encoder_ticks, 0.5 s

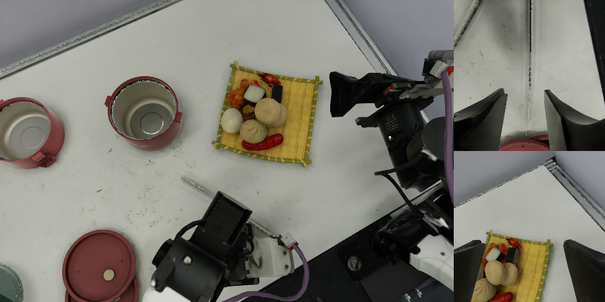R joints 9 37 34 -8 28 20, 284 -330 255, 93 -33 -14, -35 -90 -26, 87. L joints -59 97 73 -54 17 52, 148 13 89, -14 -30 -94, -92 40 1, 41. Camera 158 2 775, 23 -14 -96, -48 -88 1
2152,2464,2436,1960,2372,2280,87,1372,3156,2875,1433,2241,2638,41

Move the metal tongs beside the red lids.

2152,2464,2436,1960,2372,2280,87,1367,3183,2786,1546,2241,2644,40
